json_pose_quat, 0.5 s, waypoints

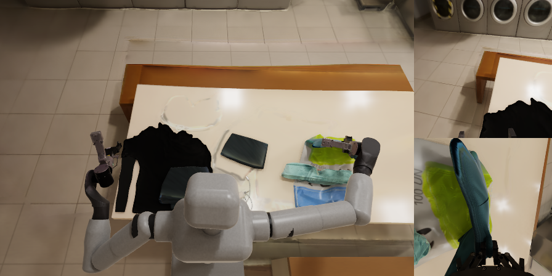R 453 -724 236, 55 -20 -81, 80 -15 58, 9. L 422 491 291, 82 21 -52, 25 -97 0, 71. Camera -139 27 1406, 47 -2 -88, -1 -100 1
{"right": {"position": [0.453, -0.724, 0.236], "rotation": [0.262, 0.740, 0.599, 0.158], "gripper": 0.009}, "left": {"position": [0.422, 0.491, 0.291], "rotation": [0.061, -0.866, -0.112, -0.484], "gripper": 0.071}}

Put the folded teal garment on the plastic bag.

{"right": {"position": [0.375, -0.713, 0.182], "rotation": [0.192, 0.753, 0.618, 0.120], "gripper": 0.000}, "left": {"position": [0.422, 0.490, 0.291], "rotation": [0.062, -0.866, -0.111, -0.484]}}
